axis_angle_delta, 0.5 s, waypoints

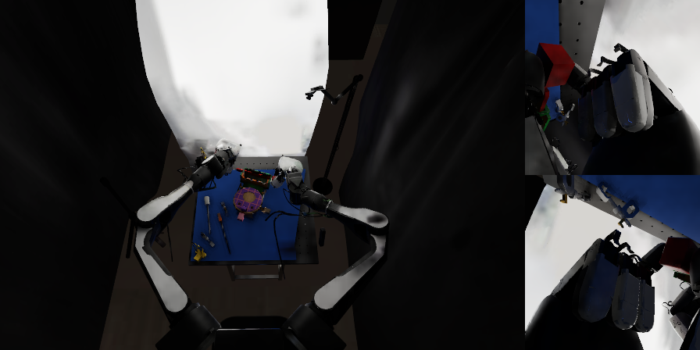R 540 -77 82, 22 81 -54, -95 31 7, 18, tips 47 96 65, 49 51 71, 27 75 4, 40 74 -11, 54 71 -26. L 600 113 81, -15 -39 -91, 96 -29 -3, 19, tips 31 -97 70, 28 -54 73, 13 -73 13, 26 -76 -3, 41 -77 -15. Camera -139 -24 1206, 53 0 -85, 0 -100 0

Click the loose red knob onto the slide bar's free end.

right position: 0.0 0.0 0.0; gripper: 0.0; index: 0.0 0.0 0.0
left position: -0.2 -1.2 -0.3; rotation: -0.92 0.06 -0.39 1.2; gripper: 0.0; thumb: 0.0 0.0 0.0; index: 0.0 0.1 0.0; middle: 0.0 0.0 0.0
